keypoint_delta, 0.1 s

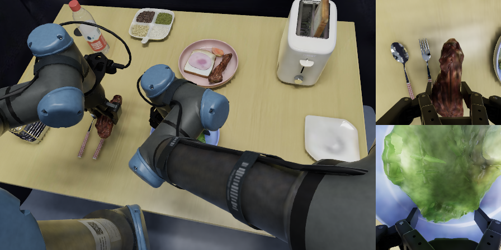R -31 742 304, 25 96 -12, 46 -1 89, 88. L -298 653 370, 0 100 0, 95 0 -32, 49. Camera 750, -8 89 46, 100 9 0

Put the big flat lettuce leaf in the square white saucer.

R498501501513498499500498505 L500500500481500506519500494
